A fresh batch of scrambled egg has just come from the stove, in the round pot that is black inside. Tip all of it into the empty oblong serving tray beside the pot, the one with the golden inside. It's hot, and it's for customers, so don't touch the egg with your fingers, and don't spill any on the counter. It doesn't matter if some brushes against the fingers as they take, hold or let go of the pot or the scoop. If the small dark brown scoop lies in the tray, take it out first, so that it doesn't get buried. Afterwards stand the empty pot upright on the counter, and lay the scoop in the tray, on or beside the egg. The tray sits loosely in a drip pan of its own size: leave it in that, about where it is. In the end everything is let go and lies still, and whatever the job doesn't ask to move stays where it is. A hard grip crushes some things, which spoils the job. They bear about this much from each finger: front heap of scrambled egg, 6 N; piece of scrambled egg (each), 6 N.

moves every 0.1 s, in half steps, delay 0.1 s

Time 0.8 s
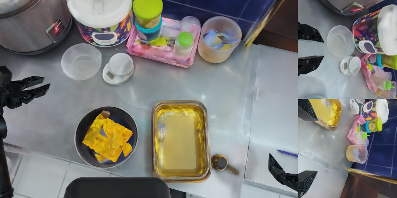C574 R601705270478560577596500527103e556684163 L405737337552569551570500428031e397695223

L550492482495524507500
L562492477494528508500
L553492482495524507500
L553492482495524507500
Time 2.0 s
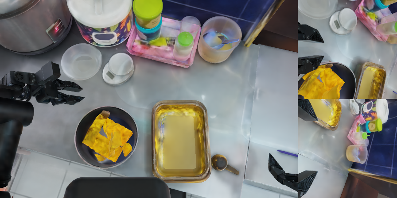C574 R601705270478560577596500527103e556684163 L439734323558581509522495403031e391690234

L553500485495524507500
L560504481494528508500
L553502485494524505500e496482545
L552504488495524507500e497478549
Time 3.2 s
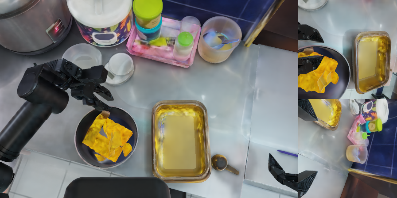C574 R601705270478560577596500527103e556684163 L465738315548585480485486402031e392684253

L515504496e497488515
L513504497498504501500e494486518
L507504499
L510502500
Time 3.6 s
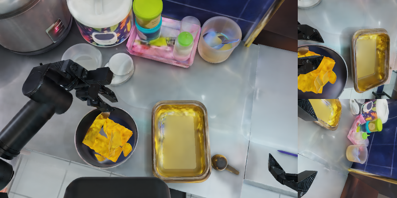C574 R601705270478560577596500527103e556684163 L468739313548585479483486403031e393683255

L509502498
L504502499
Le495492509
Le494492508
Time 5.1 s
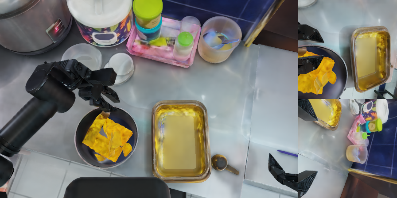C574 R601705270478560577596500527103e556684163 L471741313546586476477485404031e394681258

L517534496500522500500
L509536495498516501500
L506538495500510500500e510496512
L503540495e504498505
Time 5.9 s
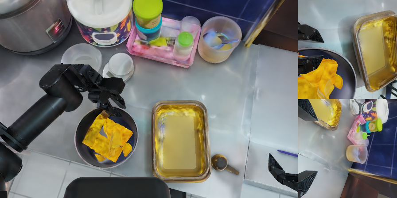C574 R601705270478560577596500527103e556684163 L473756312542586470463486408031e399682261

L500526490
L501518492
L501512492
L502506493500500500470
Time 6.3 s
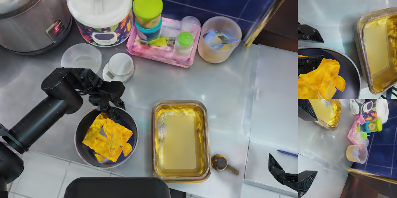C574 R601705270478560577596500527103e556684163 L473760310542586470463485408031e400683260

L502502496500500500469
L500502497500500500479
L499502498500500500493
L499502498500500500493
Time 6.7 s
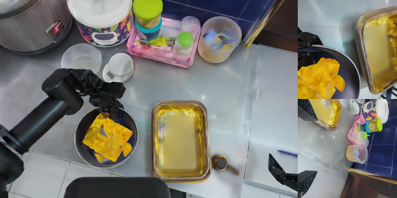C574 R601705270478560577596500527103e556684163 L473761310542586470463485408008e400683260

L500502500498500501493
L500492500
L499482498
L500458500
L503440503
L505426506
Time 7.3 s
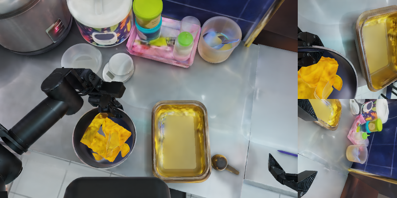C574 R601705270478560577596500527103e556684163 L472757309541586469464484408008e398682260

L507420505
L505418506
L504418507
L505422506
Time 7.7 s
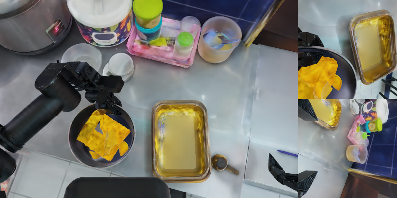C574 R601705270478560577596500527103e556684163 L472744309541586469464484408008e395680261

L505424506
L504450505e484476516
L504476505e486482511
L500490503
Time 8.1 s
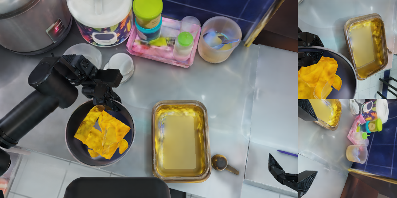C574 R601705270478560577596500527103e556684163 L473734309541586469464485408008e393677263

L503490500
L504490499
L503490500
L501492502
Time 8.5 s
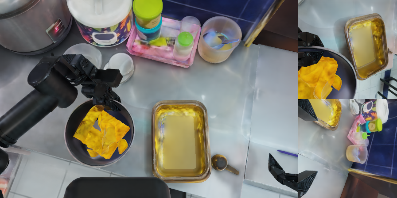C574 R601705270478560577596500527103e556684163 L473733309541586469464485408008e392676263

L501494502
hold
hold
hold
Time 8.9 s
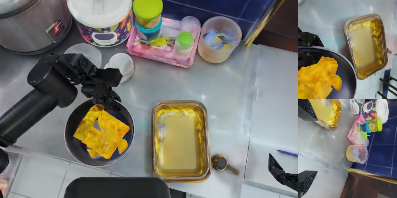C574 R601705270478560577596500527103e556684163 L473733310541586469464485408008e392676264

hold
L526488510503500497492
L552478519506498495492
L567472525508498494492
L567474525509498495492
L569474526509500495492e534490532
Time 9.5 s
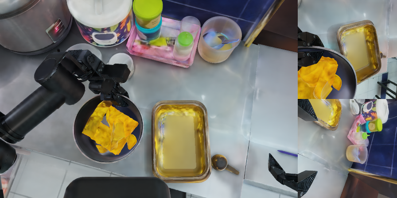C574 R601705270478560577596500527103e556684163 L482728313544586473465489407008e397676267

L570474525509500495492e535488533
L567472528511500494492
L567472528511498494492
L567474525511498494492
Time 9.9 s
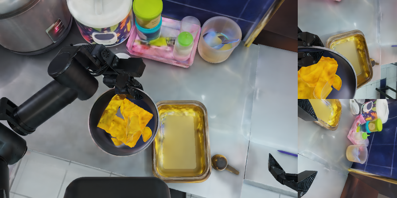C574 R601705270478560577596500527103e556684163 L495723319548585479466496406008e405675272

L570474525511500494492
L569474526511500494492
L569474526513500494492
L570474525513500494492
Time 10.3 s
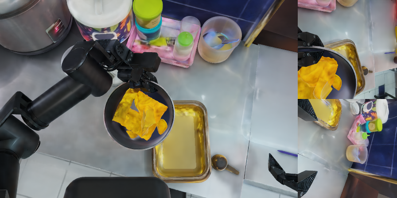C574 R601705270478560577596500527103e556684163 L506719323551584484467503406008e413674276

L570476525512498493492
L571474527514498491492
L570476525514498491492
L570476525515500490492
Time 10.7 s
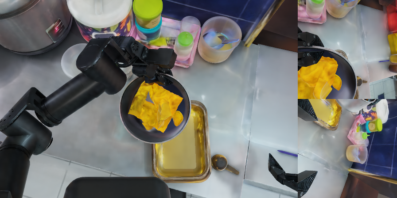C574 R601705270478560577596500527103e556684163 L521714329556583494469514406008e422673278

L573474525516500492492
L573474525516498492492e537482513
L573472522518500490492e533480514
L569472523519500492492
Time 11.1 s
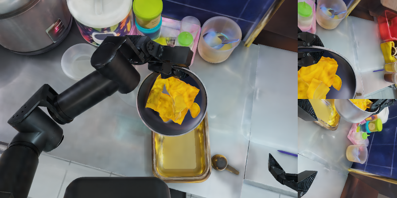C574 R601705270478560577596500527103e556684163 L535710334561579503472525407008e430671280

L570472525521498491492
L571474517519500489492
L561478511519500489492
L550482510516500492492e514486507
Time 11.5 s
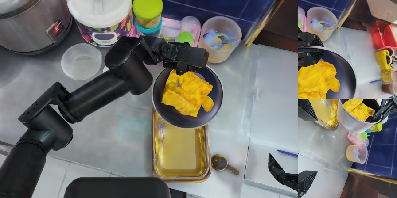C574 R601705270478560577596500527103e556684163 L546706338565575512475536410008e436670280

L539484504516500492492e502486509
L529480504519502492492
L522480505518500493493
L523486499513500494493
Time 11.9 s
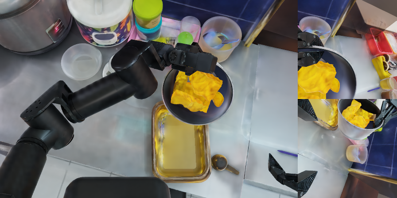C574 R601705270478560577596500527103e556684163 L554703340570569521478548415008e438669281

L522490498511502494493
L522488498511502494493e494490508
L514490498509500495493e492484512
L510486500513500497493
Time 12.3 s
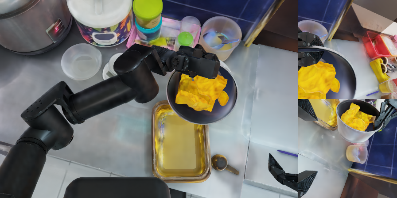C574 R601705270478560577596500527103e556684163 L557702339572565524479553418008e437669281

L513480503518500493493
L512484498512502493493
L507494496505502496493
L504496502
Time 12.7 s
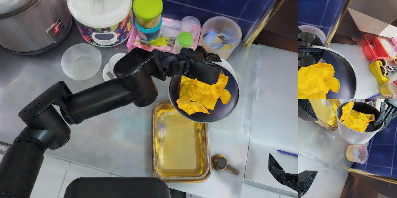C574 R601705270478560577596500527103e556684163 L558700338574562528481559421008e436669281

L505492503
L505492503
L507492502
L507492502
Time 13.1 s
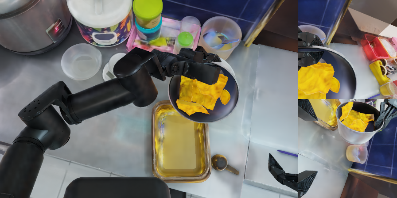C574 R601705270478560577596500527103e556684163 L558700339574561528481559421008e436669281

L503494500
hold
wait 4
L491498495509498495493
L480496488518496490493
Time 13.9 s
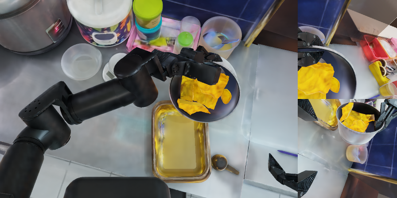C574 R601705270478560577596500527103e556684163 L559700339574561528481560422008e436669281

L474508478519496492493
L473516473518496493493
L475512474516496492493
L478510474516496492493
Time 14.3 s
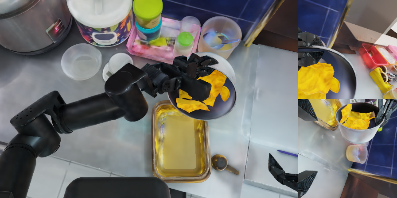C574 R601705270478560577596500527103e556684163 L554698336577549540489573433008e427675277

L480510473516496492493e461516481
L480510470516498492493e462514482
L480510470516498494493
L481508471516498494493
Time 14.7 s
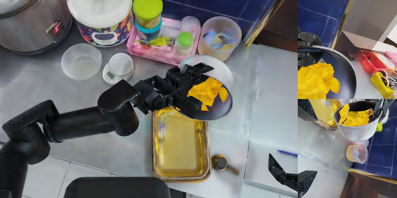C574 R601705270478560577596500527103e556684163 L551698332579539547495581441008e420679273

L484508469515500493493
L486506470515500493493
L486506470513500494493
L486504467513500494493
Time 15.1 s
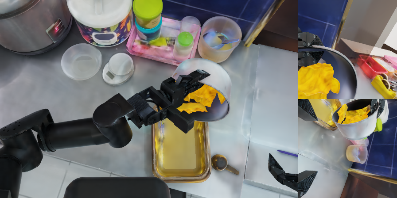C574 R601705270478560577596500527103e556684163 L548698327580529552500587451008e414682269

L488504466515500493493
L488504466515500493493
L489506468515500496493
L487504469515500496493
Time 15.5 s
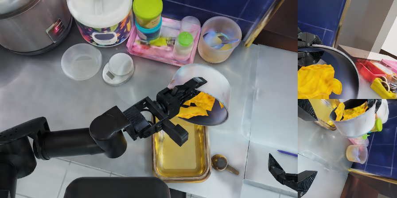C574 R601705270478560577596500527103e556684163 L545698321581519555505592462008e410684264

L489502468513500494493
L489500468515500493493
L489500468515502493493
L489500468513502494493
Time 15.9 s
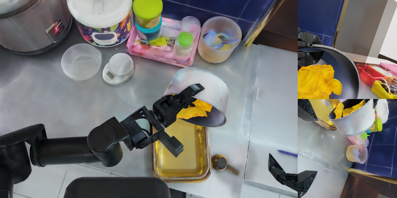C574 R601705270478560577596500527103e556684163 L542698315582509557509596472008e407686261

L487500469513500494493
L489498468513500494493e488512473
L488498466513502494493
L489500468512502493493
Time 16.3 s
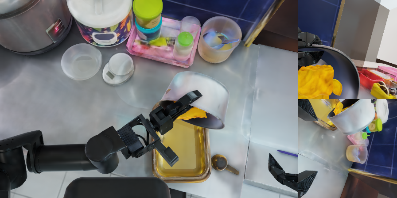C574 R601705270478560577596500527103e556684163 L540697310583502556512597480008e404687257

L487500469515500493493
L489502468515500493493
L489504468513502494493
L487502469513502494493
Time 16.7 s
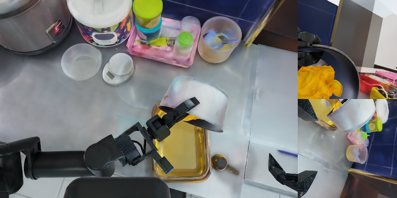C574 R601705270478560577596500527103e556684163 L538697304583491555517598490008e402688254

L487498469515502496493
L489498468515502496493
L490494469513504494493
L490494469515504496493
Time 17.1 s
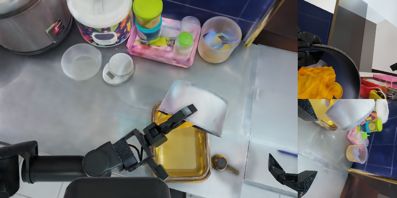C574 R601705270478560577596500527103e556684163 L536696298583482552521598500008e400688252

L489492471516504494493
L487494472513504494493
L485492473513504494493
L484494474512504495493
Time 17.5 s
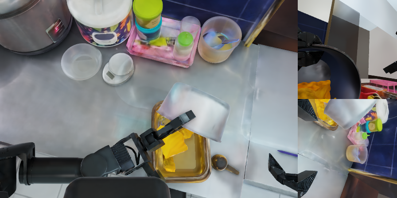C574 R601705270478560577596500527103e556684163 L534693293584473547526596509008e398688251

L484492474512504495493
L485488476512504495493e487500487
L486484477511504494493
L483484483508504494493
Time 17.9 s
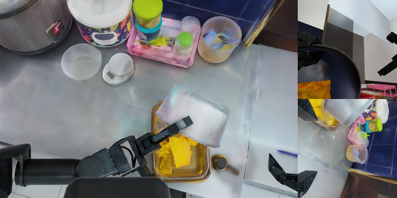C574 R601705270478560577596500527103e556684163 L531691288585467542529594516008e396687250

L484482484509504495493
L484478484511504494493
L487478487509504495493
L490482488506504498493
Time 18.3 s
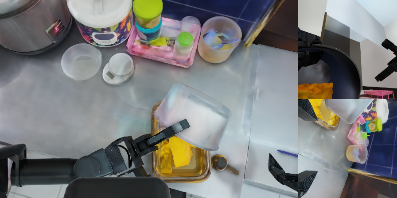C574 R601705270478560577596500527103e556684163 L528686285584461537534592520008e393686250

L494490492
L496498495
L497504497
L497504497
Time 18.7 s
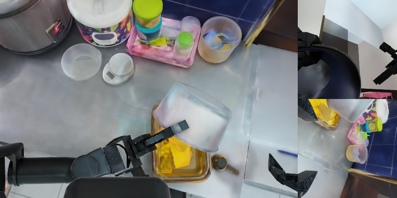C574 R601705270478560577596500527103e556684163 L527684284584458534536591522008e392685250

L499504498
hold
hold
hold
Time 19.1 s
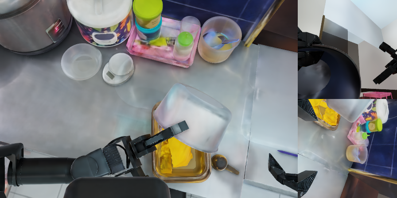C574 R601705270478560577596500527103e556684163 L527684284584459534536591522008e392685250

hold
hold
hold
hold
